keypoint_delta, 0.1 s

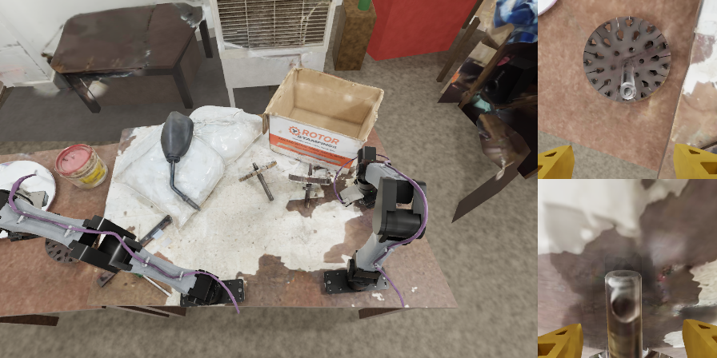R 352 946 464, 32 94 10, -30 0 95, 57. L -665 775 278, -29 94 18, 93 24 28, 56. Camera 976, -1 87 50, 100 2 0

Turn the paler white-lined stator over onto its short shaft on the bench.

R503503497494501502498502494 L500502500496499497505502499
